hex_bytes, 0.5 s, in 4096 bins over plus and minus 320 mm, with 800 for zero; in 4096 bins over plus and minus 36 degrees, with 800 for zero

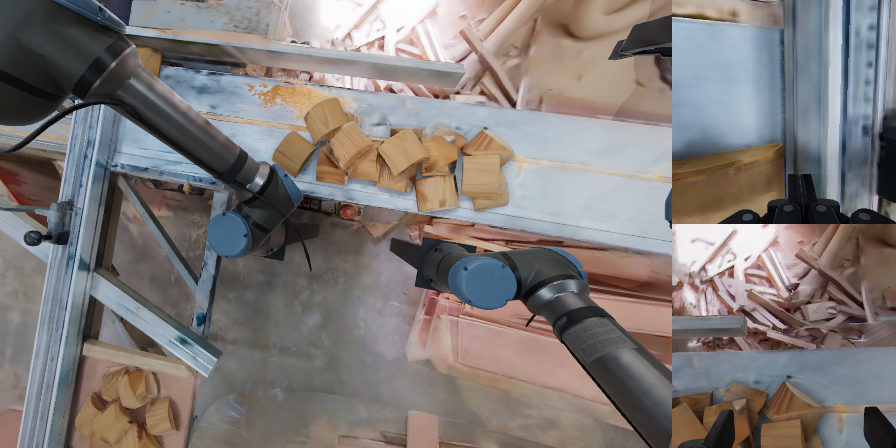R 403 349 236, 7 89 45, 98 1 -17, 88. L -813 712 567, -46 89 8, -87 -46 15, 3. Camera 857, -9 100 1, 100 9 0

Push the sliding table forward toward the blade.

80080080080080080000280185A82F800800800F59
